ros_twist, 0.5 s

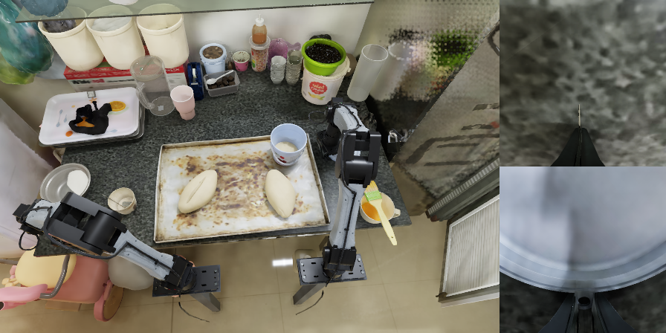R 428 -297 13, 0 1 -100, -96 -29 0, 12. L 150 577 13, 3 2 -100, 2 -100 -2, 0. Camera -177 33 964, 51 -3 -86, -7 -100 -1

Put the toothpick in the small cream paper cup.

right_twist: {linear: {x: 0.000, y: 0.001, z: 0.000}, angular: {x: 0.00, y: 0.00, z: 0.00}}
right_gripper: {position: 0.000}
left_twist: {linear: {x: -0.002, y: 0.000, z: 0.006}, angular: {x: 0.00, y: 0.00, z: -0.01}}
left_gripper: {position: 0.000}
